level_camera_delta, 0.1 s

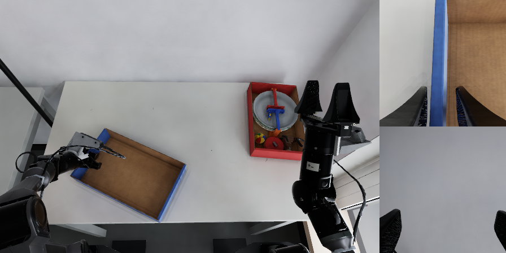R 272 361 288, -4 -66 75, 0 75 66, 93. L -322 813 329, 17 83 53, 92 5 -39, 30. Camera 850, 3 87 48, 100 -3 0

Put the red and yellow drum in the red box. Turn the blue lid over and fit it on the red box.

R471518497495490493501 L513500494498503495470
